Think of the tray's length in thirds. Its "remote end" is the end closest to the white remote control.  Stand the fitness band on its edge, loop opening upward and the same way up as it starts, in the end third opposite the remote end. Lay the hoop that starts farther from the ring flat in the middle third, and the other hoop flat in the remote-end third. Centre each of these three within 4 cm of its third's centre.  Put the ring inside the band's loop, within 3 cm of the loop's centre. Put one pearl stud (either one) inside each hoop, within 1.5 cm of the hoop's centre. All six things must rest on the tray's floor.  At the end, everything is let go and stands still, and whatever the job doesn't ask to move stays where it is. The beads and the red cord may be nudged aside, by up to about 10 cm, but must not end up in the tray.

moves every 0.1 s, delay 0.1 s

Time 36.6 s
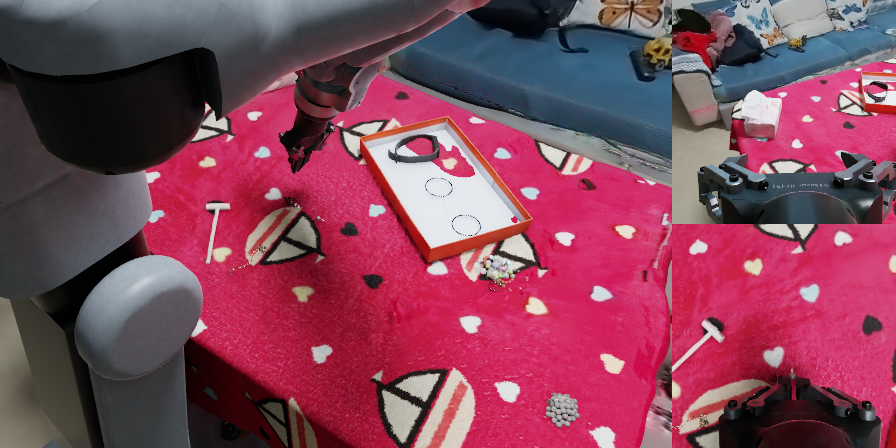C547 R485677444479593529577498564006e540549374 L415635481569557544552504415102e314589370

R538497503500507500495
R537498503500507500495e504489492
R539499503500507500495e503488494
R539500503500506499495
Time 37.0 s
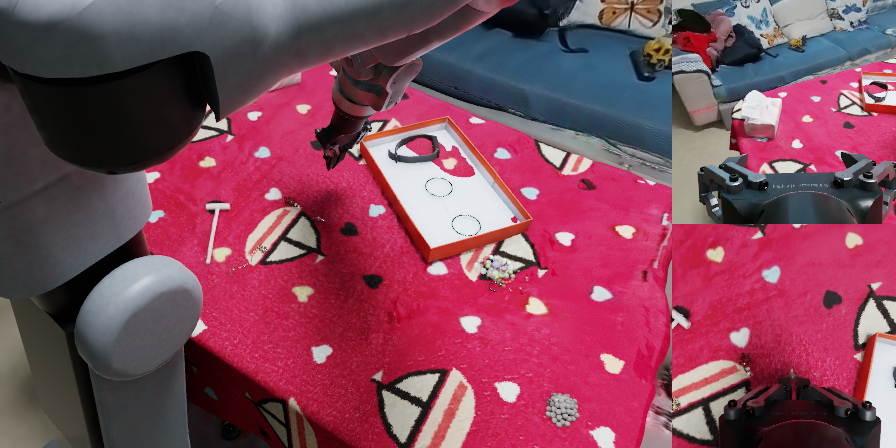C547 R499676445481593531582498557006e542547369 L415635481569557544552504415102e314589370

R540501502500506499495
R538501502500506500495
R539502503501507500495
R539503503501507500495
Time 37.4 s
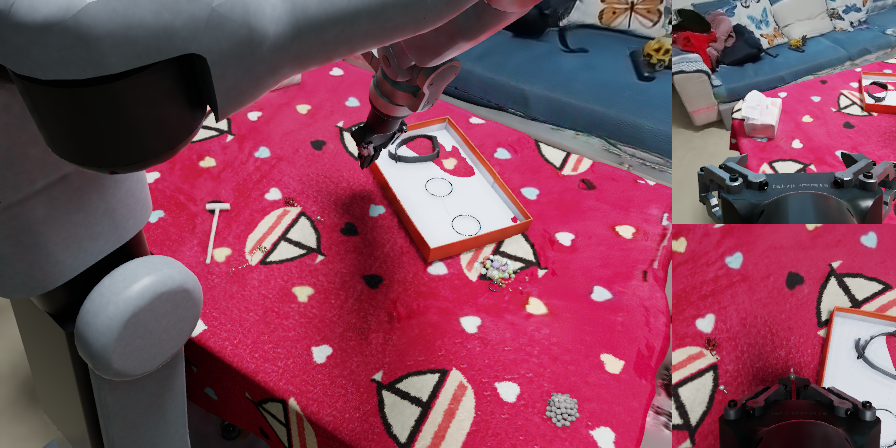C547 R514677446484593532587497550006e544545367 L415635481569557544552504415102e314589370

R538506501500507500495e501500499
R538507502500507500495e500501501
R538507502499506499495
R537508503500506499495
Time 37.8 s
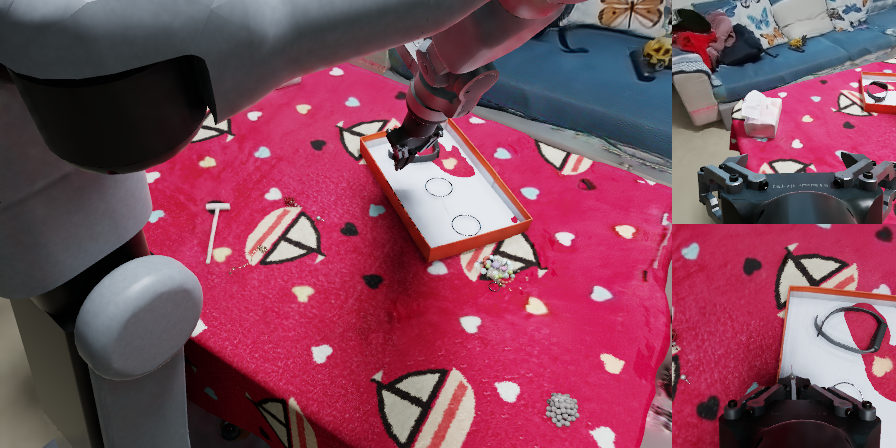C547 R528679447487593534591497541006e545546365 L415635481569557544552504415102e314589370

R536512502500507500495
R535514501500507500495
R531521501500504500495
R525526501
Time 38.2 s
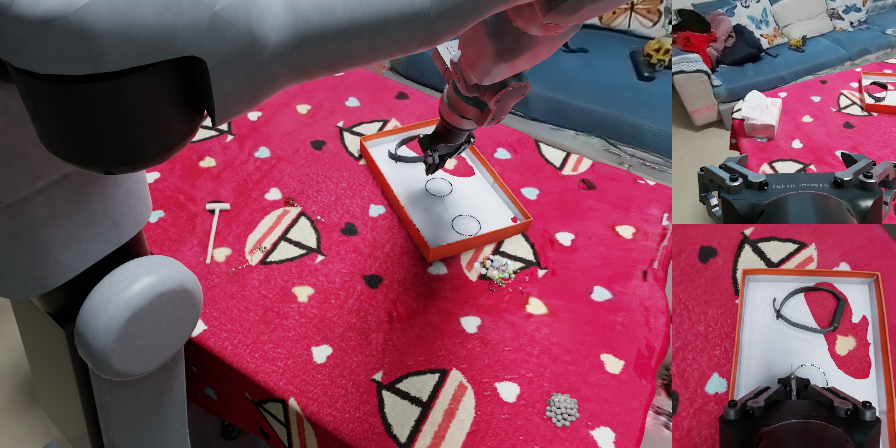C547 R541683448490593535594497534006e545551365 L415635481569557544552504415102e314589370

R514523500
R505515500
R500507501500501500514
R499503500500501500513
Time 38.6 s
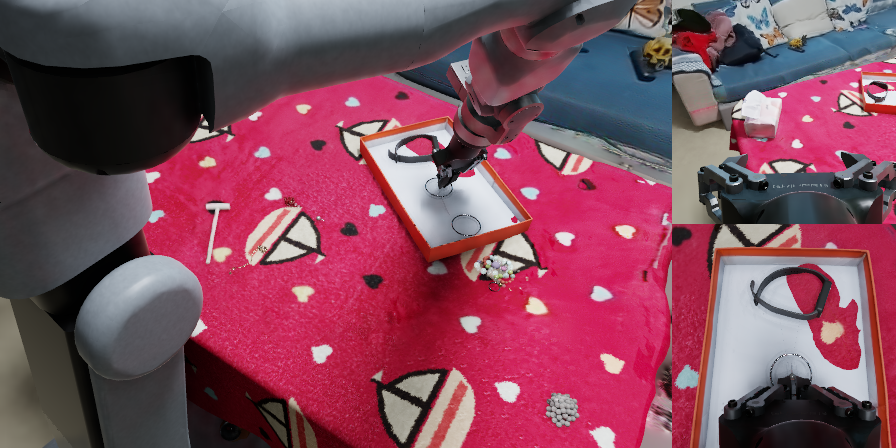C547 R546691448491593535594497533006e543557367 L415635481569557544552504415102e314589370

R499500500500500500511
hold
hold
hold
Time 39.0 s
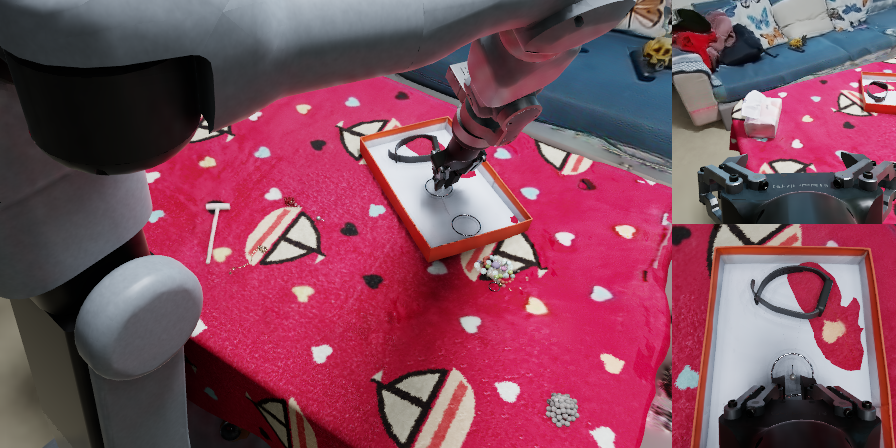C547 R546691448491593535595497533017e543557367 L415635481569557544552504415102e314589370

hold
R501489499
R502478497
R504464495
R503458493
R501472496
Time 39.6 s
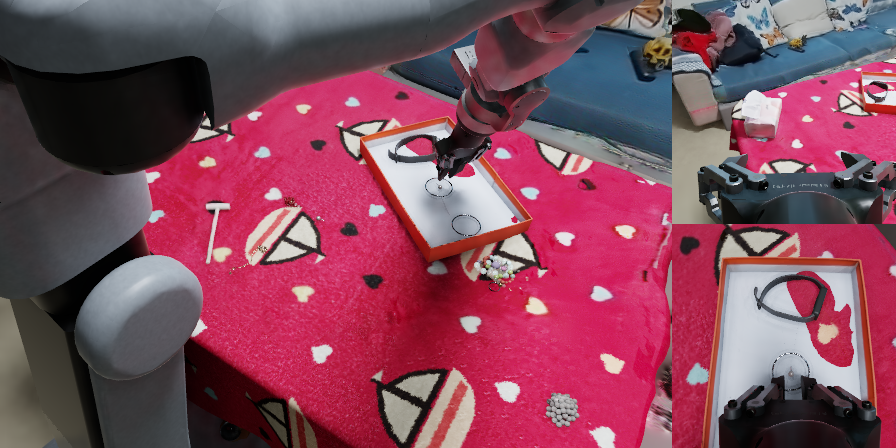C547 R547682446491593535594497533018e545551364 L415635481569557544552504415102e314589370

R499490498
R497500497
hold
hold
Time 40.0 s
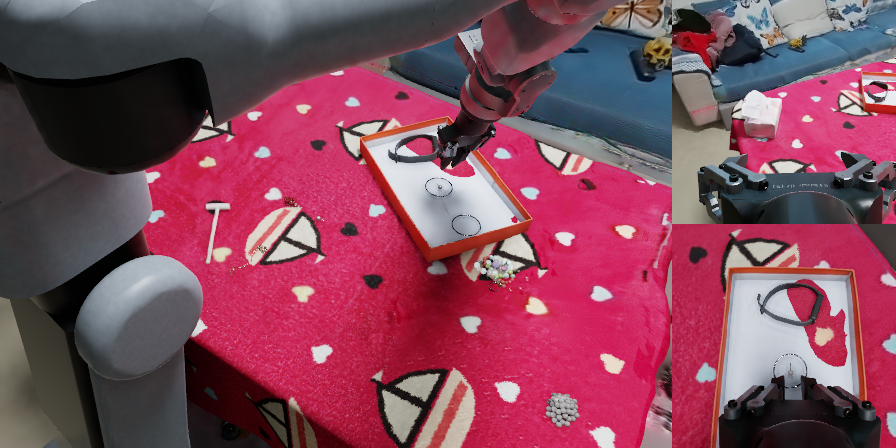C547 R547677446491593535594497533018e546546362 L415635481569557544552504415102e314589370

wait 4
R481503499498494499500e497499506
R435510493495479497500e490495521
R386514481492461495500e480491538
R364514465490452494500e473488546
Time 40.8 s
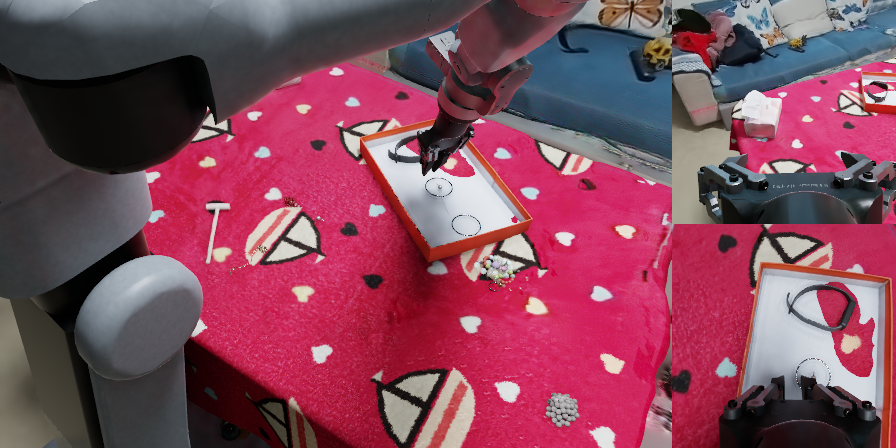C547 R533679443489595528586495551018e544545366 L415635481569557544552504415102e314589370

R380509455492455494500e472489542
R421504463496468497500e479492528
R466502481498486499500e491496512
R494501496
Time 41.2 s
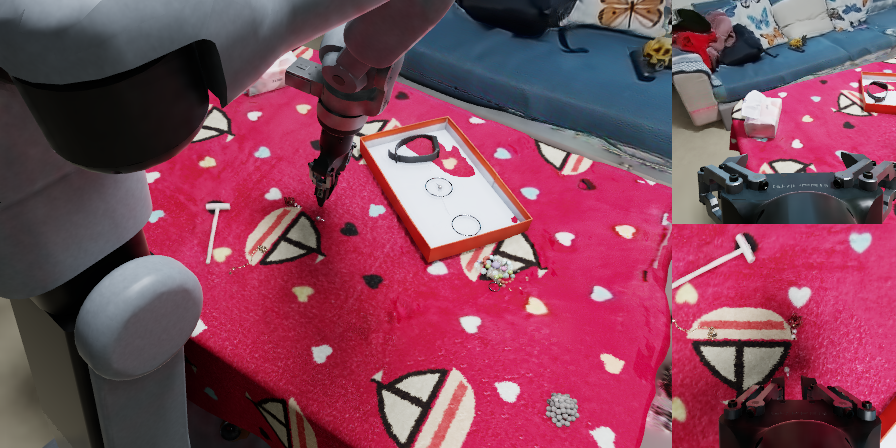C547 R495682431485598512549497587018e535541380 L415635481569557544552504415102e314589370

hold
hold
hold
R500508501
R500514501
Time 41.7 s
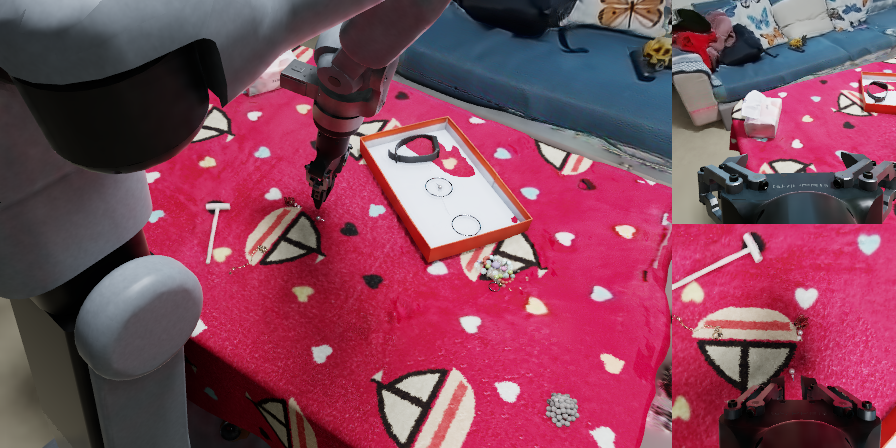C547 R494682431485598512548497588018e535541381 L415635481569557544552504415102e314589370

R500515499
R500513500e505518495
R499511500e506519493
R497509500
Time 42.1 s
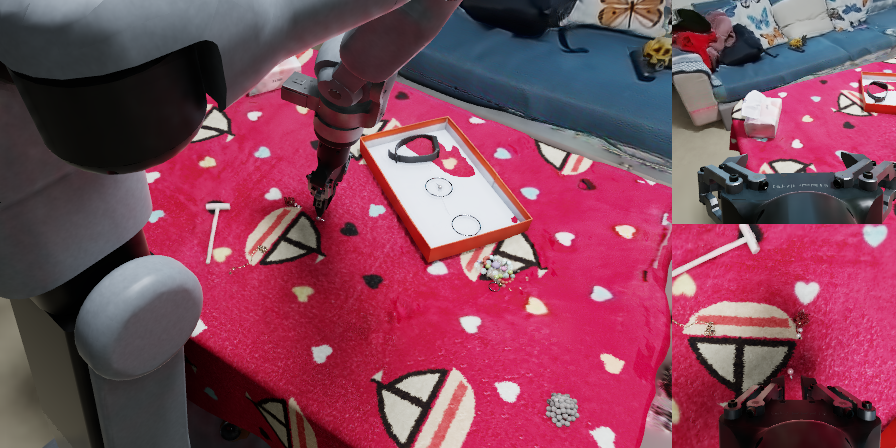C547 R495688431486598512547496588018e535546381 L415635481569557544552504415102e314589370

R498507501
R499506501
R498504500
R498504500e504510495
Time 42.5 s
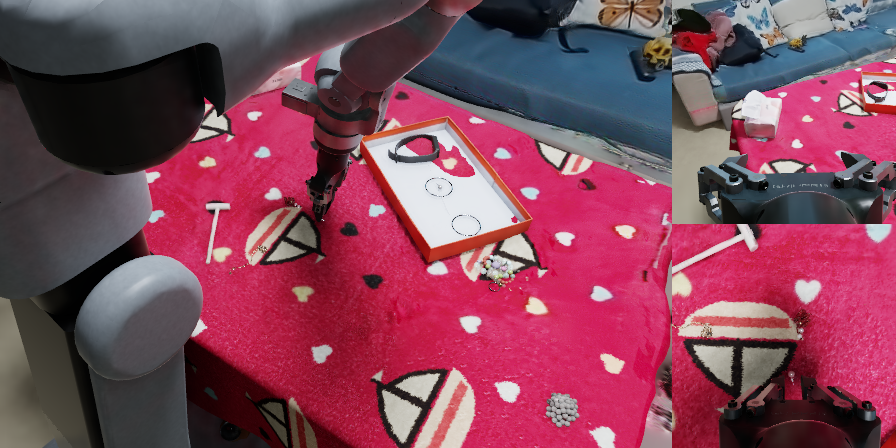C547 R494690431485598512548497588018e536550380 L415635481569557544552504415102e314589370

R499505501e504511494
R498505500
R499502500
hold
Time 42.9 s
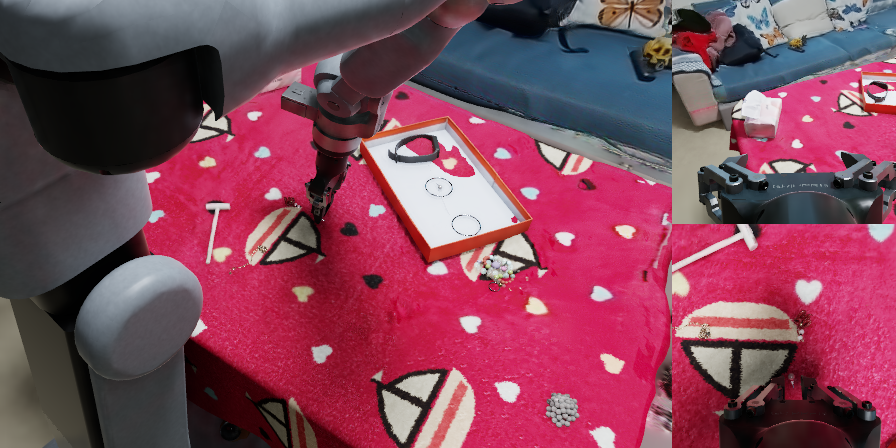C547 R494692431485598512548496588018e536553379 L415635481569557544552504415102e314589370

hold
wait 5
R500501499500500500482
R500501499500500500482
R500501499500500500489
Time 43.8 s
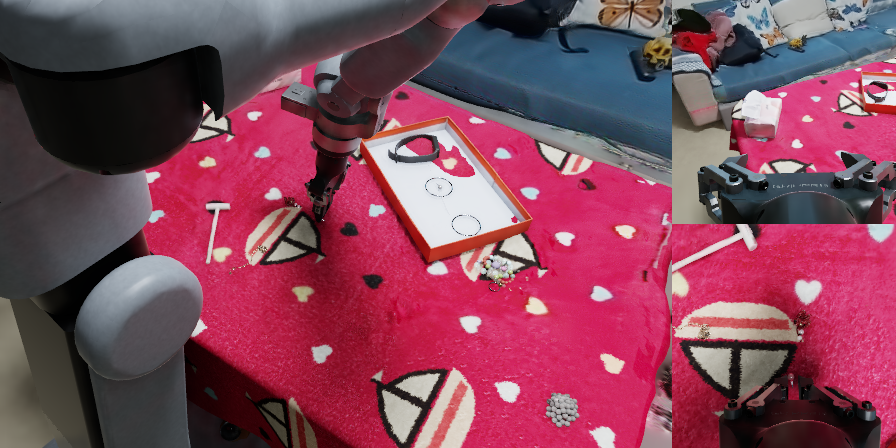C547 R494692431485598512548496588009e536553379 L415635481569557544552504415102e314589370

R500500500500500500495
R500500500500500500495
R500500500500500500495
R504487499
R508474499
R520471501500496499495
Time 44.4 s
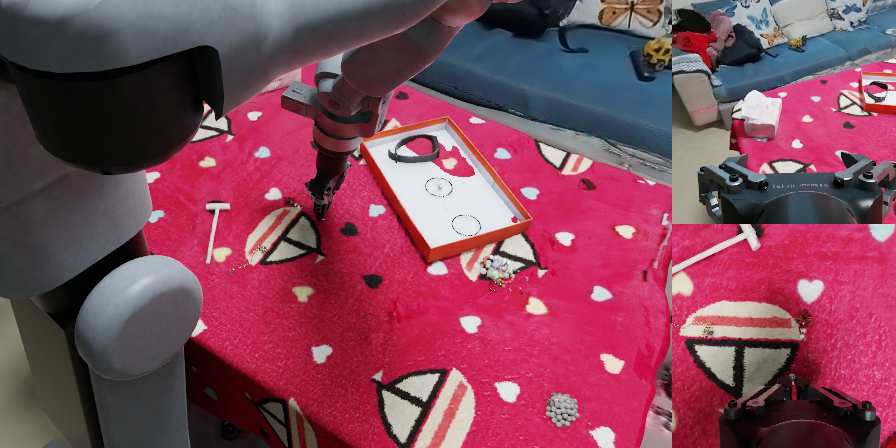C547 R495689430485598512548497588006e537551378 L415635481569557544552504415102e314589370

R526476501500491499495
R534484499501486497495
R537488499501483496495
R538491498500482496495e504491492
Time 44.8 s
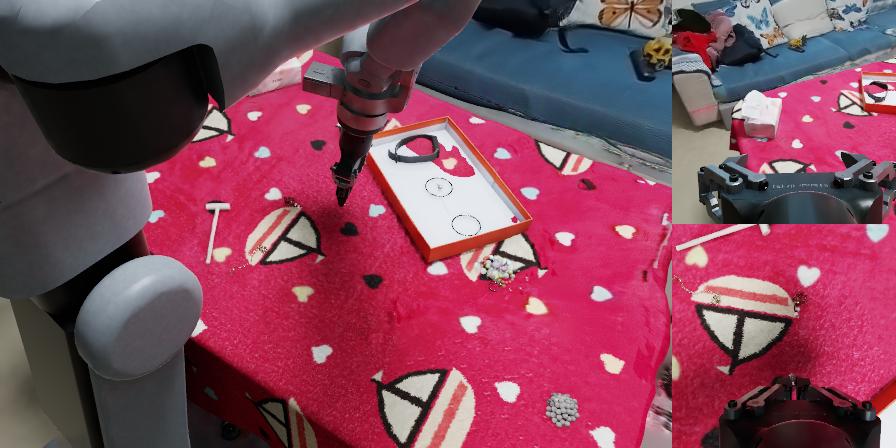C547 R505681430485598510533496594006e538542376 L415635481569557544552504415102e314589370

R538492499500482496495e505495491
R536494500501483497495
R537496500501483497495
R539498499500483496495
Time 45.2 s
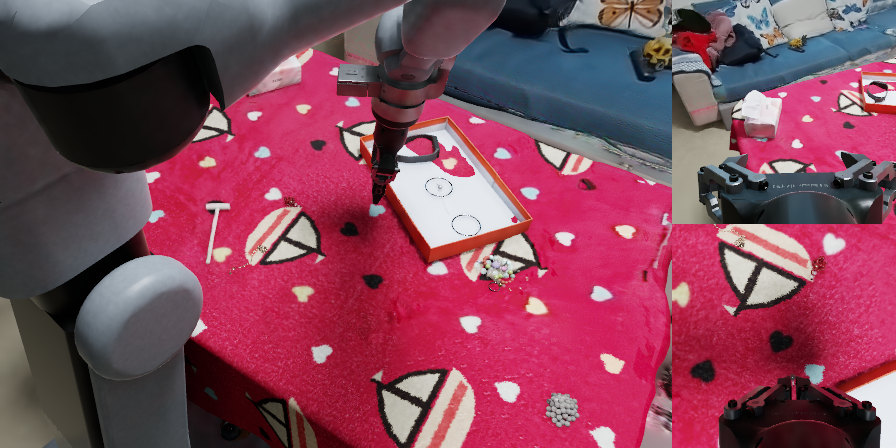C547 R519679429488599507506494600006e539539374 L415635481569557544552504415102e314589370

R540499499500482496495
R538500499500482496495e505505493
R538501499500483496495e507508491
R534504499501483497495
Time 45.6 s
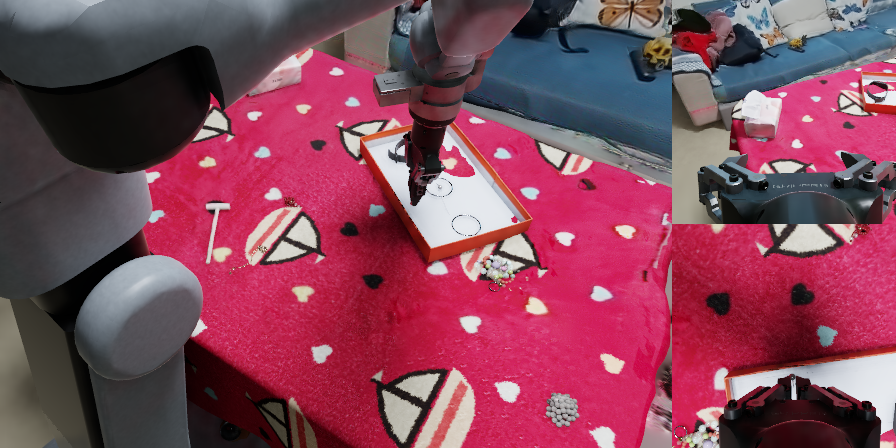C547 R535679428492600503479495598006e540538373 L415635481569557544552504415102e314589370

R535505500501482497495
R536509497500483497495
R536511498500483496495
R530517498500489497495e503520498
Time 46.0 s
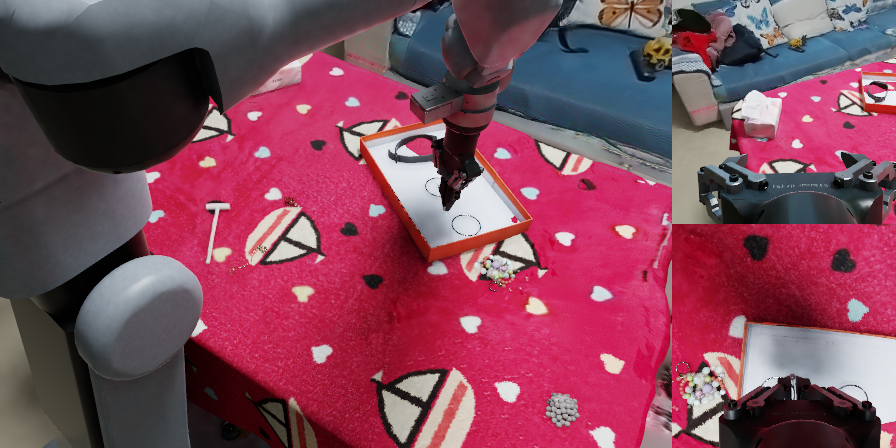C547 R549682428495600503454495589006e541542372 L415635481569557544552504415102e314589370

R525523499500495499495e503527497
R512520500
R504513502
R500505503500500500514
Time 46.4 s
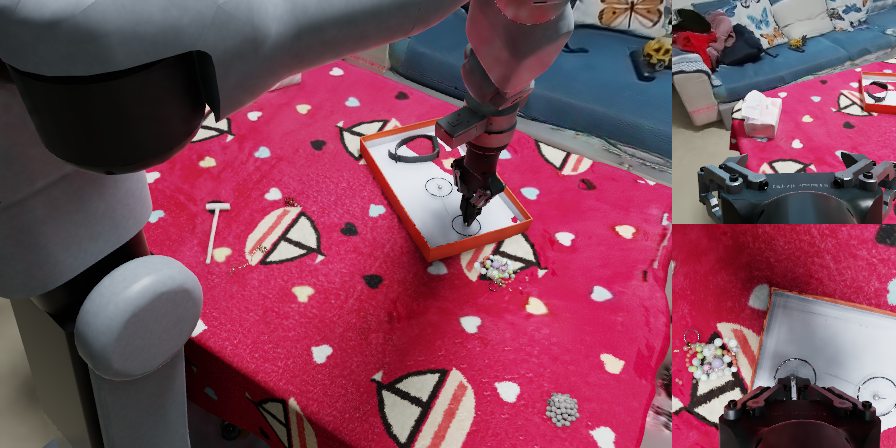C547 R557689427497600502447496585006e541549371 L415635481569557544552504415102e314589370

R499501503500500500513
R499499503500500500511
R498499504
R497500504
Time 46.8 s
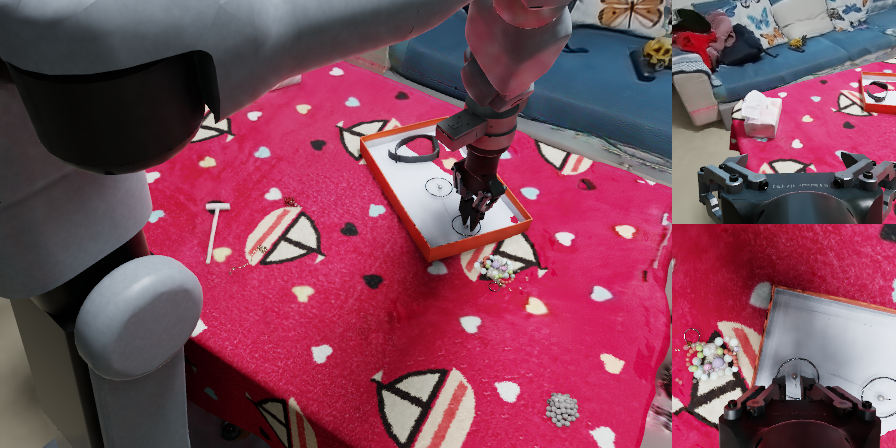C547 R557690427497600501447497585016e541550372 L415635481569557544552504415102e314589370

R497500504
R497500504
R497489504
R497478504
R499463504501500500511e507476486
R500455503501500500510e508471482
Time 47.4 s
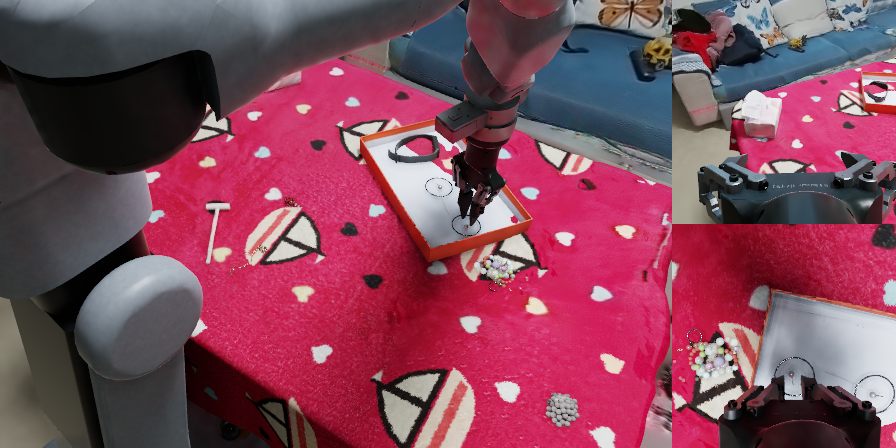C547 R557685427497600501447497585019e542546371 L415635481569557544552504415102e314589370

R499470504501500501508
R498488503
R498499500
hold
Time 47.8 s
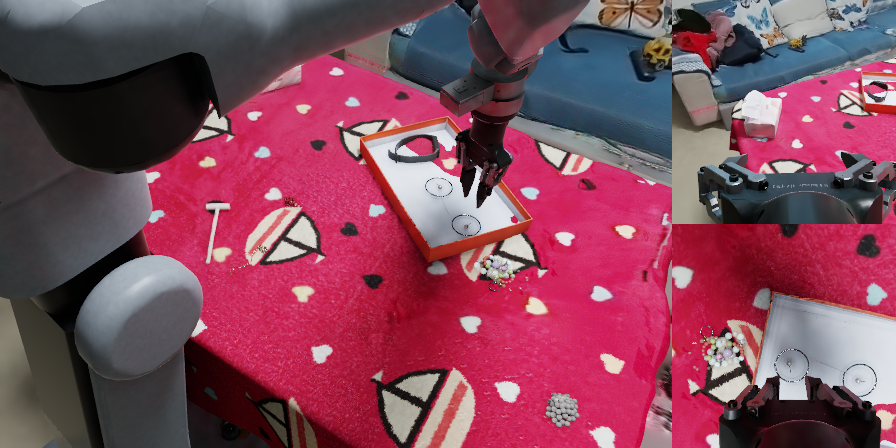C547 R557676428497600502448496585028e544540366 L415635481569557544552504415102e314589370

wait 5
R509503482500498498500e504495491
R524510439500495497500e512485470
R525517399499493500500e517478452
R511516404498495502500e513483456
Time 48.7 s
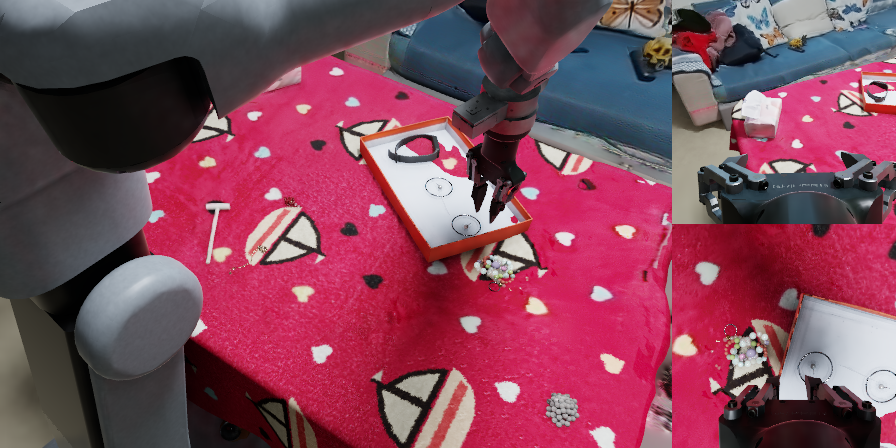C547 R562678414499600504443496582028e546537361 L415635481569557544552504415102e314589370

R497507451498498502500e506492479
R495501489
hold
hold
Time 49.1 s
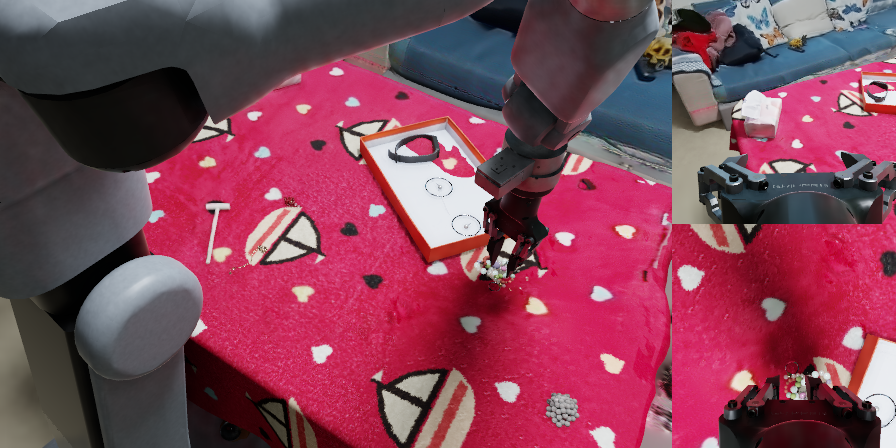C547 R563681396497600502440497580028e548534351 L415635481569557544552504415102e314589370

hold
R500508501
R500515501
R500518500
R500511500
R500508501
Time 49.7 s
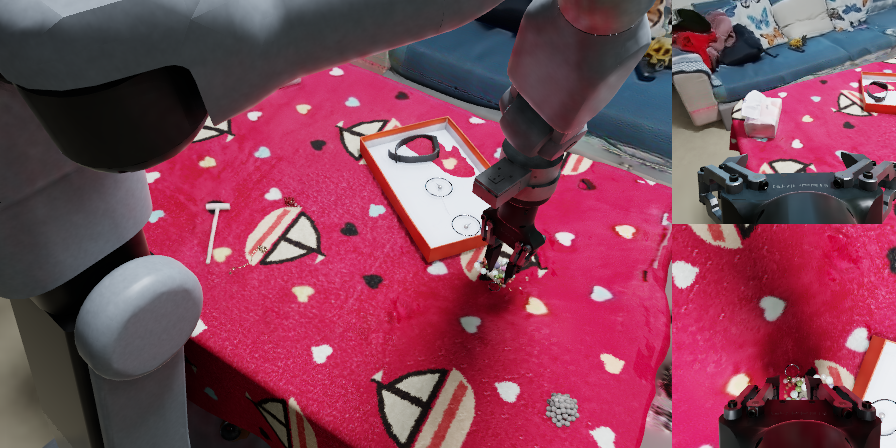C547 R563686396497600501440497580028e549537353 L415635481569557544552504415102e314589370

R500508501
R500509500
R500508500
R500507501
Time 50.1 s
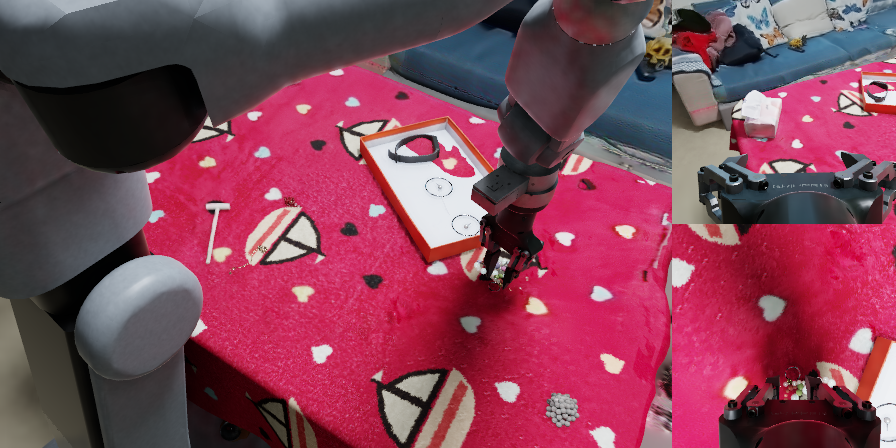C547 R563689396497600501440497580028e549539354 L415635481569557544552504415102e314589370

R500505501
R500505501
R500506501
R500506500
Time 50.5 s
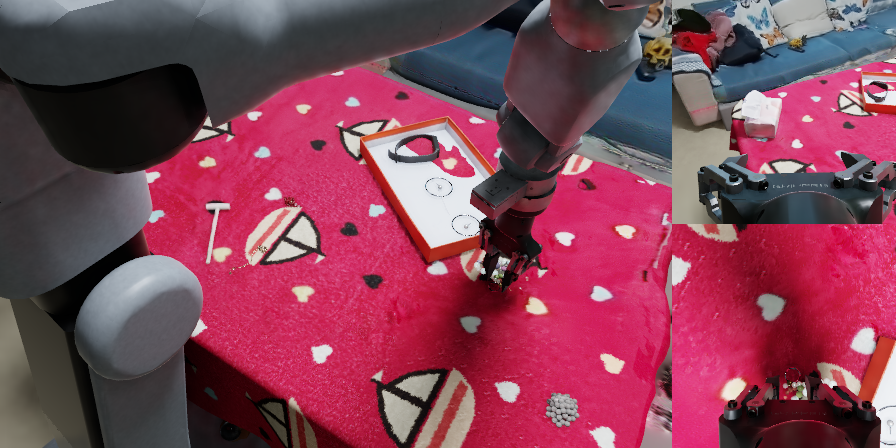C547 R563691396497600501440497580028e549541354 L415635481569557544552504415102e314589370

R500503500
R500502499
R499502499
R499502499
R499502499
R499502499
R499502499
R499502499
R499503498
R498503498
R498503498500500500482
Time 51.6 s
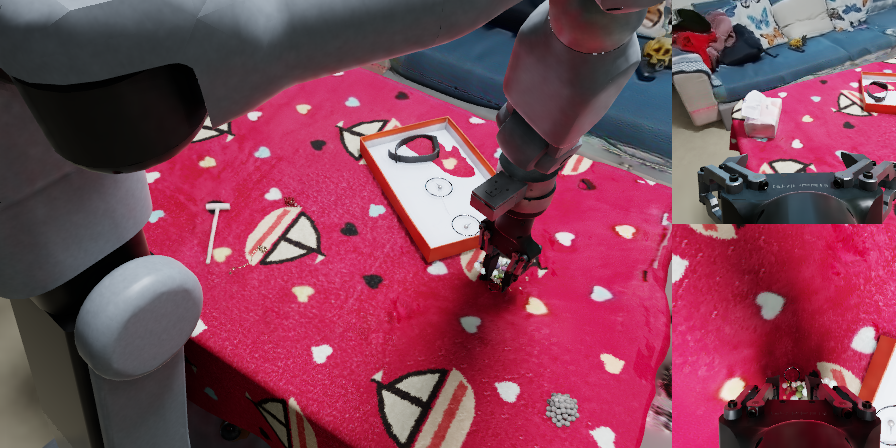C547 R564691397497600502440497580028e548541355 L415635481569557544552504415102e314589370

R498503498500500500482
R499503497500500500487
R499503497500500500493
R499503497500500500493
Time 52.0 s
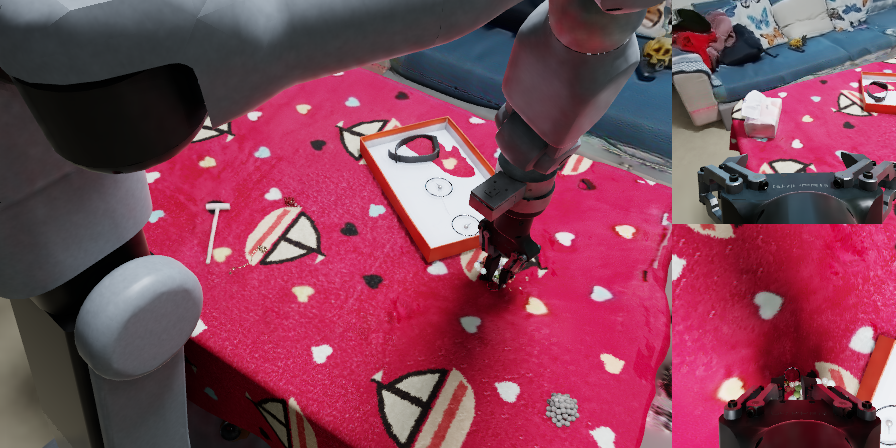C547 R563691397497600502440496580018e549541354 L415635481569557544552504415102e314589370

R499503497500500500493
R496494494
R494485492
R496486495
R499494500
hold
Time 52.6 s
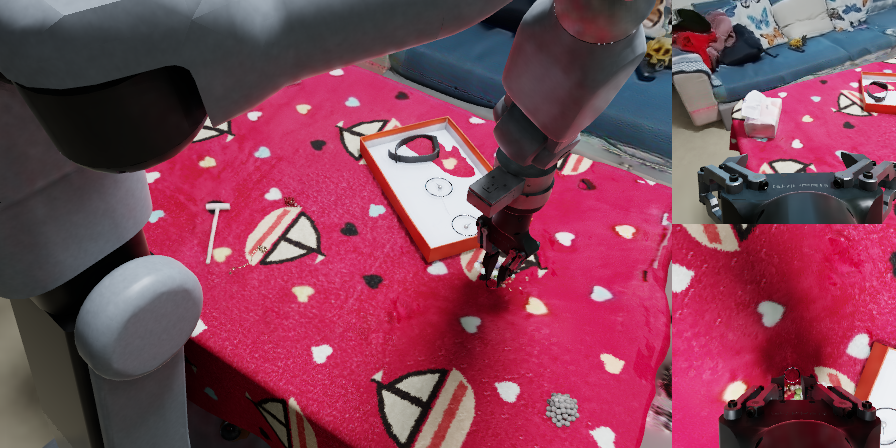C547 R562688395497600502440496580018e549537352 L415635481569557544552504415102e314589370

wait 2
R499487504
R498474508
R495473521
R492479530
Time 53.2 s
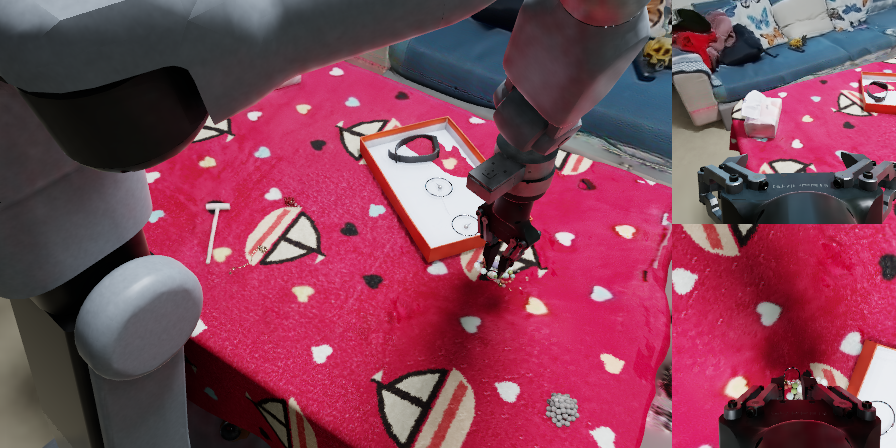C547 R561682397497600502441497580018e548534352 L415635481569557544552504415102e314589370

R489486536501499499490
R491488537502500498490
R490491537502500498490
R491493537502499498490
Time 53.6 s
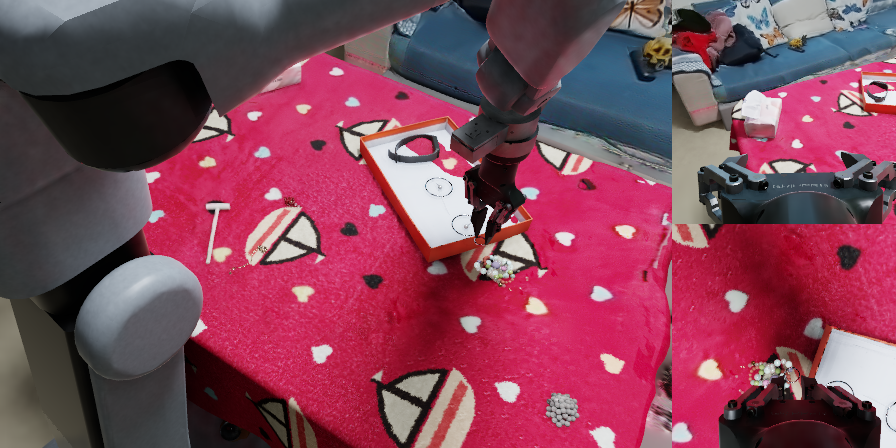C547 R557676410498600503441497580018e546532358 L415635481569557544552504415102e314589370

R490495538502499498490
R490497536502500498490
R490498537502500498490
R490498537502500498490
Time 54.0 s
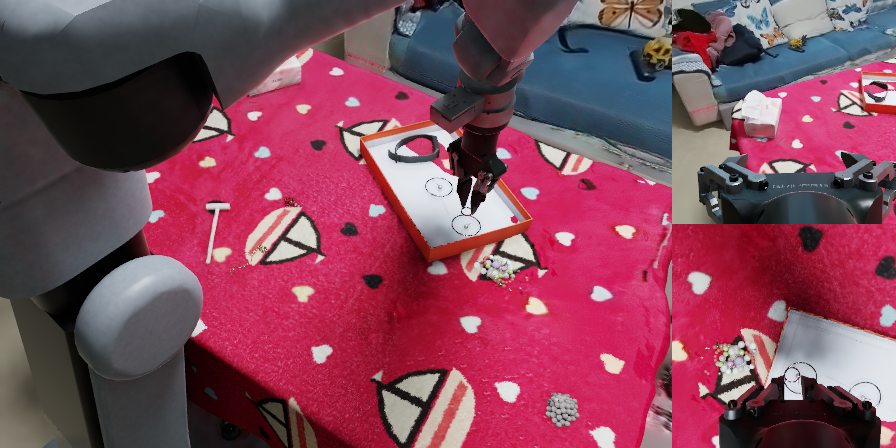C547 R554675423501600505440497580018e542533366 L415635481569557544552504415102e314589370

R490499538502499498490
R490500537502499498490e495516513
R489501537502500498490e496520511
R488502538
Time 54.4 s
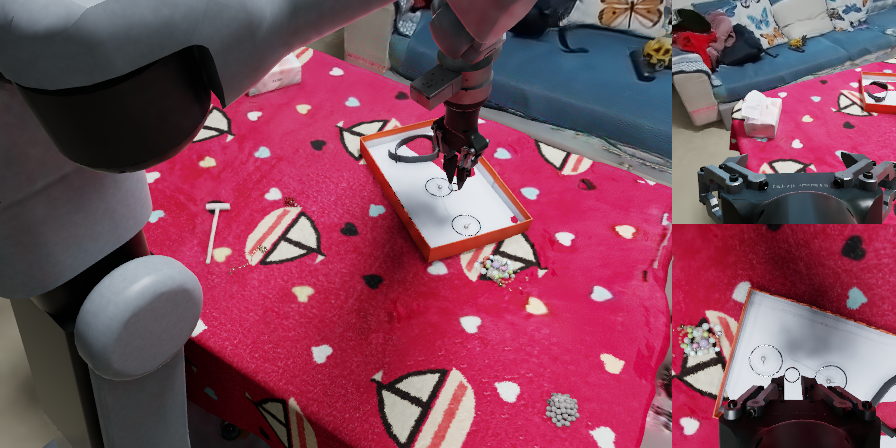C547 R550674437504600506440498580018e539537374 L415635481569557544552504415102e314589370

R488503538503500499490
R490504537503500498490
R490505536e491524514
R489505537502500498490e491528513
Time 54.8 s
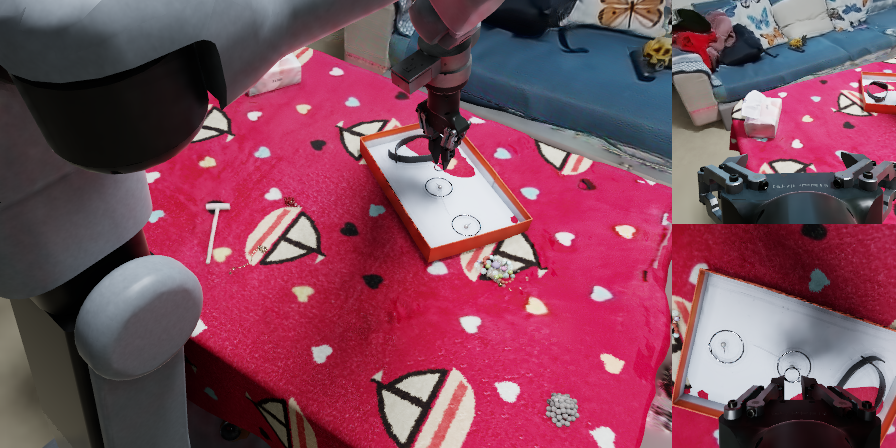C547 R546676451507599509440497580018e535544381 L415635481569557544552504415102e314589370

R488507537
R488509536502500499490
R490511535502500498490
R490514533e481534515
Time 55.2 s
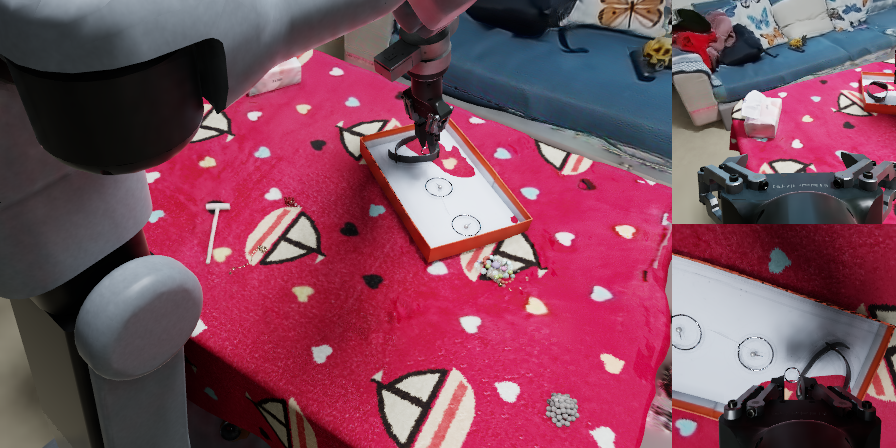C547 R542679465509599511440496580018e529555387 L415635481569557544552504415102e314589370

R491520528e484548506
R492526524
R494523512
R491519503502504504490
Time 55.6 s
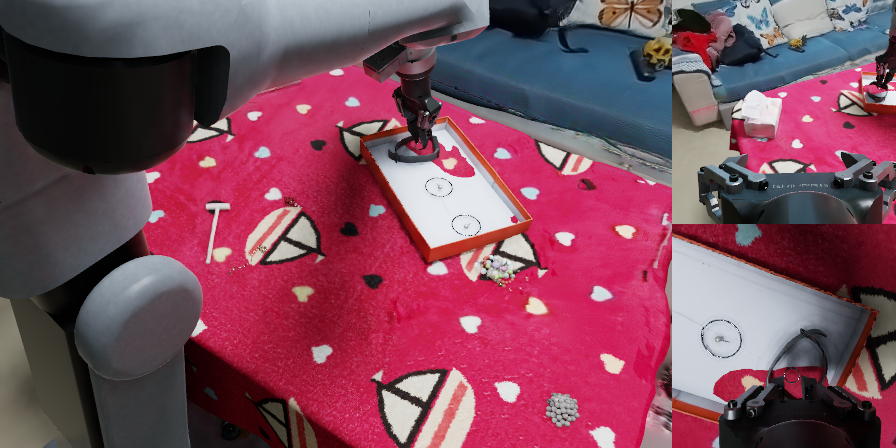C547 R540686475512599512438498579018e523572390 L415635481569557544552504415102e314589370

R498507501501501501514
R500502501500500500509
R500500501500500500506
R498501501
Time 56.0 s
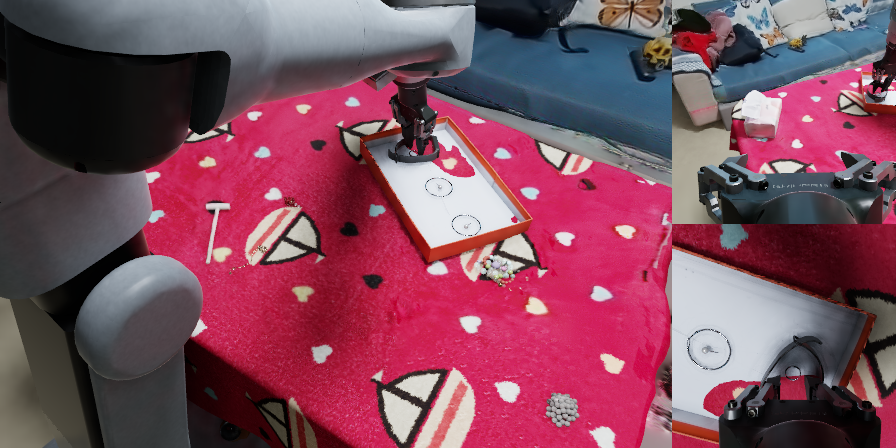C547 R539689475511599512440497580026e521579388 L415635481569557544552504415102e314589370

hold
hold
R499489500
R498478499
R498464500501500500533
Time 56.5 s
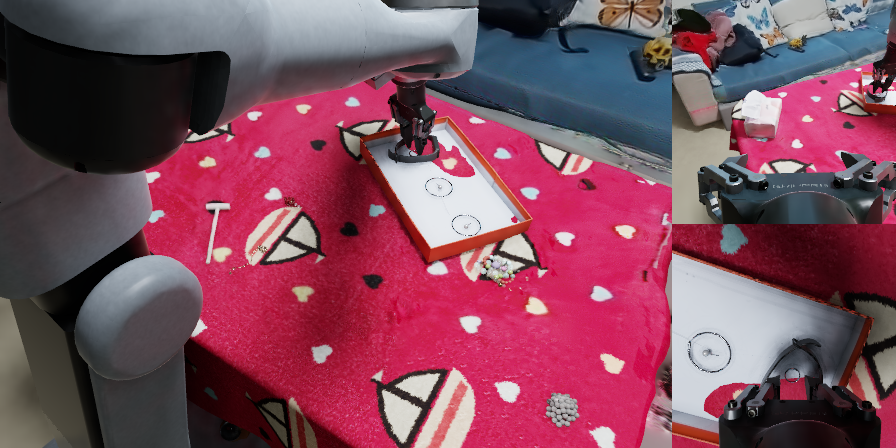C547 R539687474510599512440497580027e523578387 L415635481569557544552504415102e314589370

R497458500501500500534
R496454501501499500525
R496454501501499500508
R497472501
